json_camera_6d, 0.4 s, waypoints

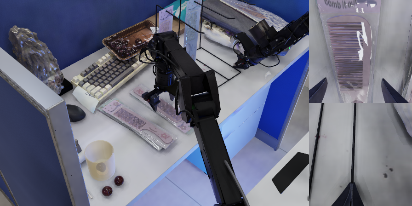R 308 -138 1338, -50 30 81, 75 -32 58, 4. L 29 0 1170, -3 72 70, -72 47 -51, 77. Camera 843, 0 -72 -70
{"right": {"position": [0.308, -0.138, 1.338], "rotation": [-0.433, -0.899, 0.068, 0.752, -0.319, 0.578], "gripper": 0.004}, "left": {"position": [0.029, 0.000, 1.170], "rotation": [0.692, 0.517, -0.504, -0.722, 0.467, -0.511], "gripper": 0.077}}

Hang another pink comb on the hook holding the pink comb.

{"right": {"position": [0.308, -0.138, 1.338], "rotation": [-0.433, -0.899, 0.068, 0.752, -0.319, 0.577], "gripper": 0.000}, "left": {"position": [0.028, 0.005, 1.179], "rotation": [0.694, 0.521, -0.497, -0.719, 0.472, -0.510], "gripper": 0.076}}
